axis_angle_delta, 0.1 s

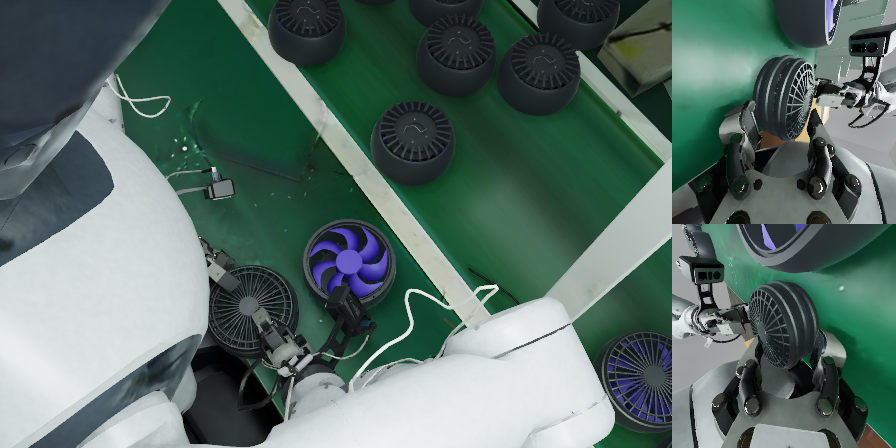R 175 -30 38, 10 78 -62, 14 -63 -77, 69. L 162 71 39, 32 -81 -49, 2 -51 86, 64. Camera 92 -301 1025, 24 33 -92, 81 -58 0

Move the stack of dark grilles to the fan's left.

right position: -0.1 0.9 0.4; rotation: 0.67 -0.22 0.71 0.9; gripper: 7.0
left position: 0.2 -0.8 0.5; rotation: -0.72 -0.37 -0.59 0.6; gripper: 6.5
